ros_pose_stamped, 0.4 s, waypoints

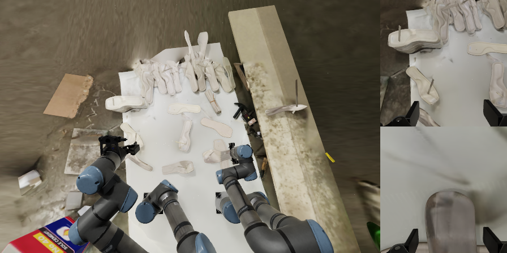R 334 -302 15, 0 0 -100, -99 -14 0, 87. L 370 302 427, 47 0 -88, 0 -100 0, 88. Camera 286 -2 1215, 21 0 -98, 0 -100 0
right_pose: {position: {x: 0.3337, y: -0.3022, z: 0.0154}, orientation: {x: -0.754, y: 0.657, z: 0.002, w: 0.001}}
right_gripper: {position: 0.0872}
left_pose: {position: {x: 0.3705, y: 0.3019, z: 0.4271}, orientation: {x: 0.970, y: 0.002, z: 0.245, w: 0.001}}
left_gripper: {position: 0.0875}

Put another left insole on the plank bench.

right_pose: {position: {x: 0.3337, y: -0.3031, z: 0.0115}, orientation: {x: -0.755, y: 0.656, z: 0.003, w: 0.000}}
right_gripper: {position: 0.0876}
